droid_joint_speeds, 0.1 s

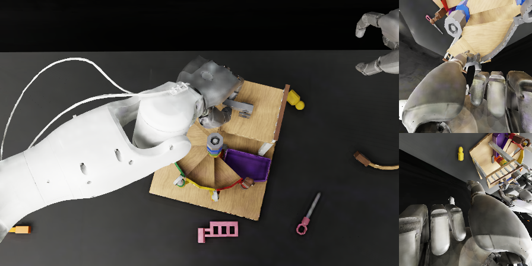R joints 101 -51 -16 70 -81 12 7, 583 -269 250, 2 26 -97, -100 6 0, 53, tips -55 -63 199, -52 -127 199, -26 -77 96, -8 -80 90, 10 -86 79. L joints 94 -34 -10 94 -83 12 -24, 483 -21 219, -2 -26 -97, 98 -21 4, 10, tips -43 86 190, -42 103 190, -25 79 99, -6 81 93, 14 87 84. Camera 260 33 1030, 20 0 -98, 2 -100 0

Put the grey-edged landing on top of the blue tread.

[0.00, 0.00, 0.00, 0.00, 0.00, 0.00, 0.00, 0.43, 0.000, 0.000, 0.000, 0.000, 0.000, 0.000, 0.000, 0.000, 0.000, 0.000, 0.000, 0.000, 0.000, 0.000, 0.000, -0.01, 0.00, -0.01, -0.01, -0.01, -0.01, 0.01, 1.00, 0.000, 0.000, 0.000, 0.000, 0.000, 0.000, 0.000, 0.000, 0.000, 0.000, 0.000, 0.000, 0.000, 0.000, 0.000]
